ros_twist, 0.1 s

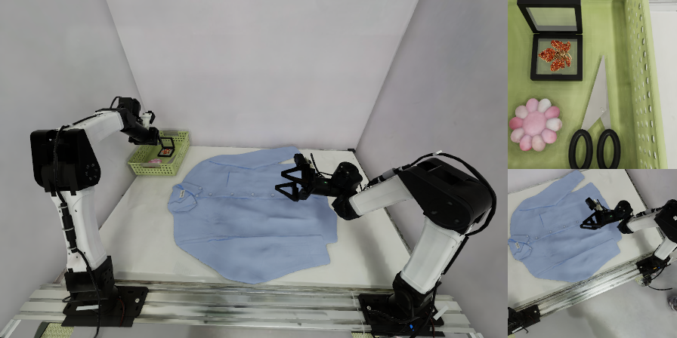R 281 -81 208, 4 99 9, -32 -8 95, 93. L 554 443 160, 62 -3 -78, -3 -100 2, 45. Camera -172 4 652, 75 1 -66, 2 -100 2

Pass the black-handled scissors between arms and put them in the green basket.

right_twist: {linear: {x: 0.000, y: 0.000, z: 0.000}, angular: {x: 0.00, y: 0.00, z: 0.00}}
right_gripper: {position: 0.094}
left_twist: {linear: {x: 0.010, y: 0.000, z: -0.060}, angular: {x: -0.02, y: 0.08, z: -0.01}}
left_gripper: {position: 0.046}
